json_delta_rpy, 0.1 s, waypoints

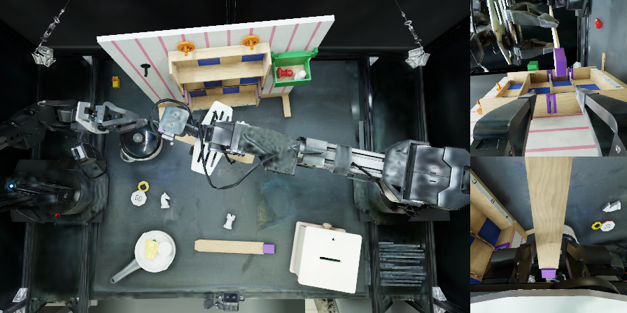R 124 73 213, 15 45 -88, -94 33 1, 33. L 170 215 211, -12 -99 -1, 2 1 -100, 40. Camera 15 -2 855, 11 -1 -99, 0 -100 1

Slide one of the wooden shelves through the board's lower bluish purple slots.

{"right": {"position": {"x": 8.3, "y": 4.7, "z": 7.1}, "rotation": {"roll": 0.6, "pitch": -0.4, "yaw": -0.8}, "grip": 0.00}, "left": {"position": {"x": 0.4, "y": -0.6, "z": -0.1}, "rotation": {"roll": -0.1, "pitch": -0.1, "yaw": -0.1}}}
